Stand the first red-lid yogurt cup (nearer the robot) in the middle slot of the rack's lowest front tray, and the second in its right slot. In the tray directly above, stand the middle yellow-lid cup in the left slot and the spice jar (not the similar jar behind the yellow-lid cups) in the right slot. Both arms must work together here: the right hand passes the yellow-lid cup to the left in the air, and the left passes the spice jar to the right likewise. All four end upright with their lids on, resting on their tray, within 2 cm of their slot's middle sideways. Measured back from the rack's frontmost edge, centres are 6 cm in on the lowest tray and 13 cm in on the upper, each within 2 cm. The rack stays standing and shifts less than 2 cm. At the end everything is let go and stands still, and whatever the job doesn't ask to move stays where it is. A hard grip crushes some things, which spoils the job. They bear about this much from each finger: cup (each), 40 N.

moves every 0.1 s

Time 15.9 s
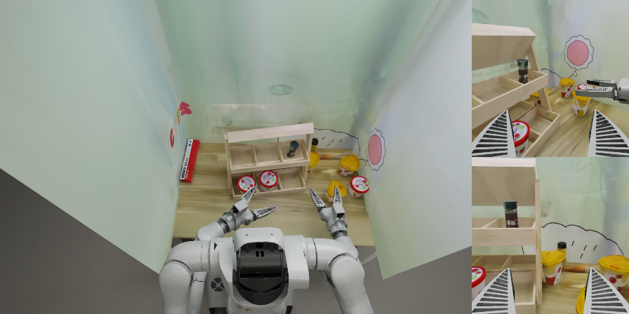C558 R595809395493521597600500507110e580757237 L523790377575527561563500422118e434767243

R545541464498505501500
R545540465498506500500
R539544475498506500500
R532547485499506501500
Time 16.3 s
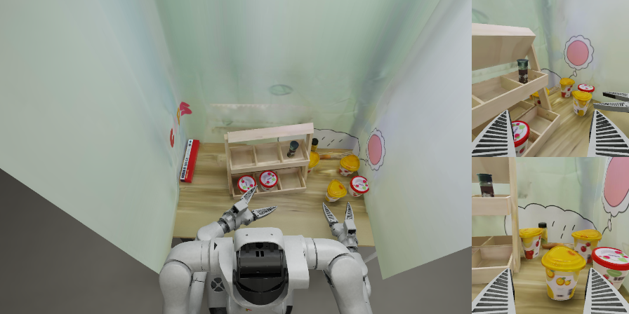C558 R612827383500524597600499500110e577760238 L523790377575527561563500422118e434767243

R519544498500505501500
R510540506500504501500
R504528509
R502518509500502500500
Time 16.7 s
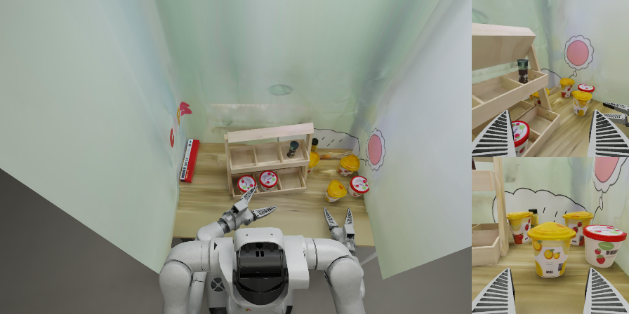C558 R616841383504525597600500496110e575768246 L523790377575527561563500422118e434767243

R500508506
R500502503
R500501501
R500501501
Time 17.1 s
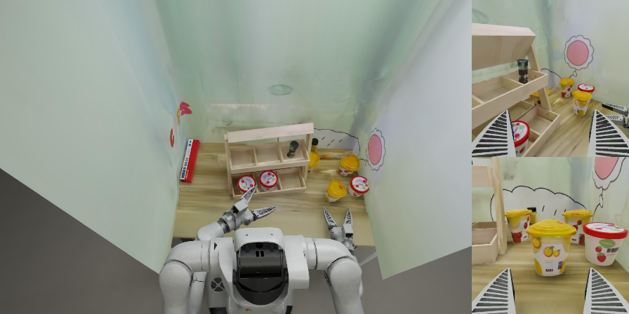C558 R616843385505525597600500495110e574769248 L523790377575527561563500422118e434767243

R499500501
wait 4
R501503509500500500495
R502505517500500500495
R503509530500500500494
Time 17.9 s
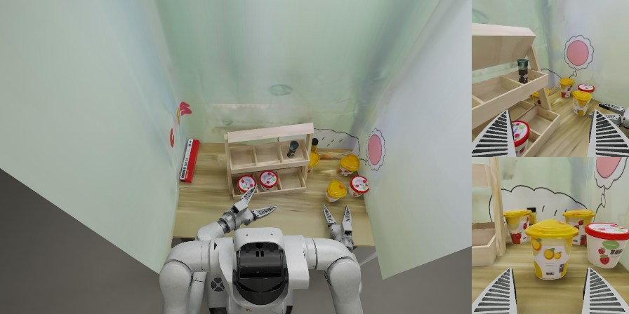C558 R616844389505525597600500495105e574771252 L523790377575527561563500422118e434767243

R504512539500500500494
R505511542500500500494
R505509540500500500494
R504507530
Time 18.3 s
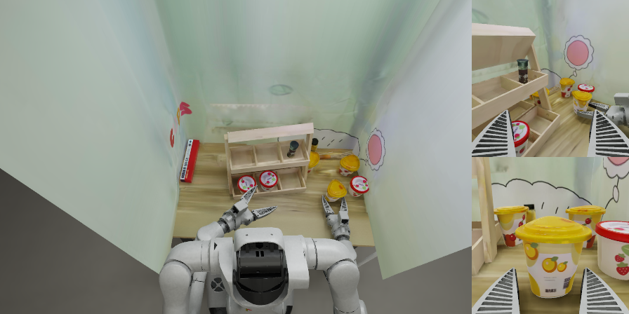C558 R617848404505525597600500495096e575777263 L523790377575527561563500422118e434767243

R504505521
R503504511500500500494
R501502505500500500495
R500501502500499500494
